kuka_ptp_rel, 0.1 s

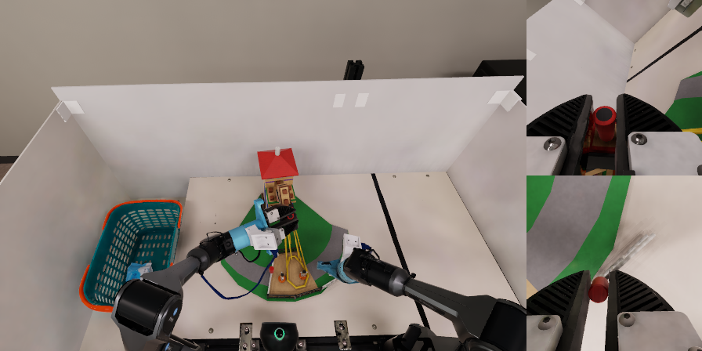R joints 42 78 -39 -17 50 68, 206 -164 53, 25 -7 -97, -25 -97 1, 15. L joints -22 91 -40 56 -53 17, 326 -11 209, 45 -89 -11, -58 -20 -79, 18. Camera -80 70 905, 63 0 -78, -2 -100 -1

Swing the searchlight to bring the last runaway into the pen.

R: GRIP(12.6)
L: PTP_REL {A1 -0.03, A2 -0.01, A3 -0.04, A4 0.39, A5 -0.35, A6 -0.17}
L: GRIP(15.8)
